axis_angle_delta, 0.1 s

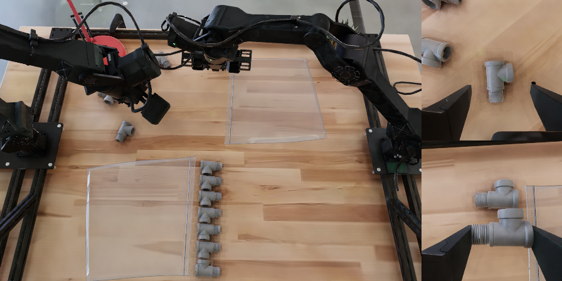R 237 -4 50, 43 -4 -90, -7 -100 1, 53. L 121 177 56, 31 -26 -91, -64 -77 0, 59. Camera -289 18 749, 39 -1 -92, 1 -100 1

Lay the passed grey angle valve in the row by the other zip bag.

right position: 0.1 0.1 -0.2; rotation: 0.89 -0.25 -0.38 0.5; gripper: 1.2
left position: 0.0 0.0 0.0; gripper: 5.9
